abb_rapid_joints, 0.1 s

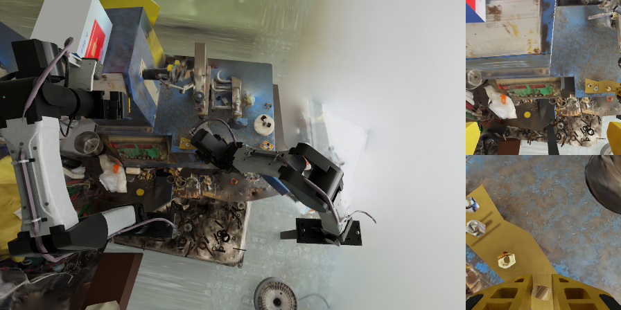R joints 61 121 75 -7 16 13, 285 115 283, 51 38 -77, 65 -75 6, 12. L joints 12 76 98 -85 8 11, 272 347 573, 48 -3 -88, -2 -100 2, 94. Camera -39 12 1132, 32 1 -95, 4 -100 1
T_ROB_R: MoveAbsJ [61.1,121.2,74.7,-7.0,15.9,13.5], vmax, fine, tool0;
T_ROB_R: g_MoveTo 12.2;
T_ROB_L: MoveAbsJ [12.2,76.5,98.3,-84.5,7.6,11.5], vmax, fine, tool0;
T_ROB_L: g_MoveTo 94.0;

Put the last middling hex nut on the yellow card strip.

T_ROB_R: MoveAbsJ [61.0,120.9,75.1,-6.9,15.8,13.5], vmax, fine, tool0;
T_ROB_R: g_MoveTo 8.7;
